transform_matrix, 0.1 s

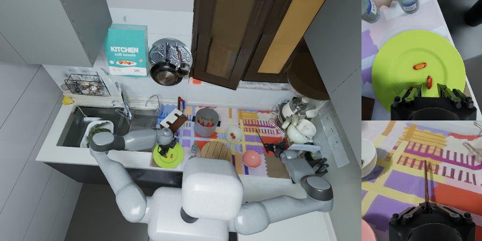R 569 -559 41, 62 14 -77, 30 -95 7, 7. L 412 169 58, 0 0 -100, -93 36 0, 33. Camera -89 42 1349, 52 3 -85, 9 -100 2
right matrix: 0.721 0.299 0.625 0.569 0.276 -0.951 0.137 -0.559 0.636 0.074 -0.769 0.041; gripper: 0.007
left matrix: -0.357 -0.934 -0.001 0.412 -0.934 0.357 -0.004 0.169 0.004 0.000 -1.000 0.058; gripper: 0.033

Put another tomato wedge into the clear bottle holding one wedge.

right matrix: 0.661 0.401 0.634 0.562 0.422 -0.898 0.127 -0.540 0.620 0.184 -0.763 0.059; gripper: 0.000
left matrix: -0.358 -0.934 -0.001 0.412 -0.934 0.358 -0.003 0.169 0.003 0.000 -1.000 0.058; gripper: 0.034
